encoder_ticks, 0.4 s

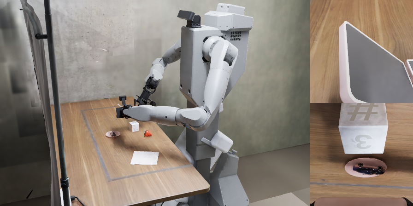R joints -18 -58 56 130 84 27 67, 416 -158 142, 53 6 -85, -12 99 0, 61. L joints 35 29 -59 -88 28 12 44, 534 -123 156, 0 -93 -37, -100 -1 0, 0. Camera 956 1705 901, -32 -88 -34, -94 34 0
1838,1386,2686,3529,3000,2353,2812,61,2441,2374,1380,1049,2370,2188,2547,0

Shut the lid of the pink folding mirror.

1839,1411,2701,3475,2981,2374,2799,20,2399,2390,1388,984,2353,2205,2516,0
